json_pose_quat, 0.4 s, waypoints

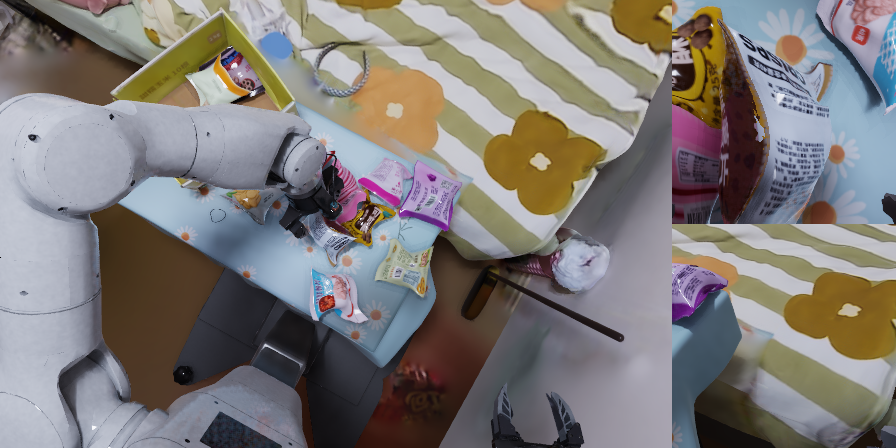R 250 -403 245, 75 32 -58, 39 -92 -1, 79. L 346 82 136, -22 -30 -93, -97 19 17, 78. Camera 314 22 1039, 4 2 -100, 49 -87 0
{"right": {"position": [0.250, -0.403, 0.245], "rotation": [0.095, -0.870, -0.174, -0.451], "gripper": 0.079}, "left": {"position": [0.346, 0.082, 0.136], "rotation": [0.186, 0.636, -0.748, 0.044], "gripper": 0.078}}

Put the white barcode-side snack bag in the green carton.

{"left": {"position": [0.330, 0.057, 0.058], "rotation": [0.186, 0.637, -0.747, 0.045], "gripper": 0.079}}
